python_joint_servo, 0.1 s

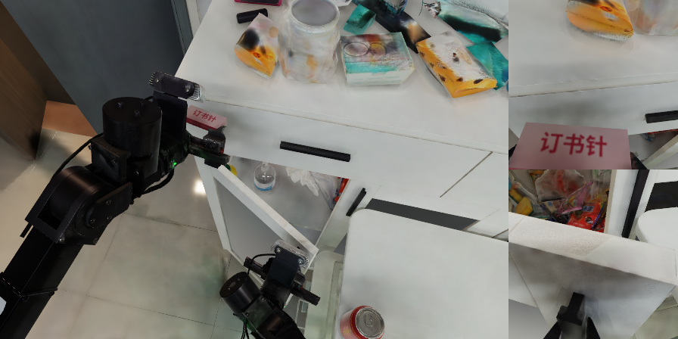R joints 54 111 65 -10 62 52, 367 -59 56, 86 -31 -41, -33 -94 1, 14. L joints -22 99 120 -46 -8 -3, 473 139 359, 86 -21 -46, -23 -97 -1, 70. Camera 153 -10 788, 50 9 -86, 17 -99 0
right.servo_j([0.944, 1.932, 1.134, -0.166, 1.083, 0.905])
right.gripper.move(0.014)
left.servo_j([-0.392, 1.728, 2.090, -0.804, -0.143, -0.055])
left.gripper.move(0.070)

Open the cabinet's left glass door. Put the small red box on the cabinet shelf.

right.servo_j([0.953, 1.929, 1.143, -0.186, 1.094, 0.898])
right.gripper.move(0.000)
left.servo_j([-0.394, 1.723, 2.090, -0.800, -0.141, -0.053])
left.gripper.move(0.056)
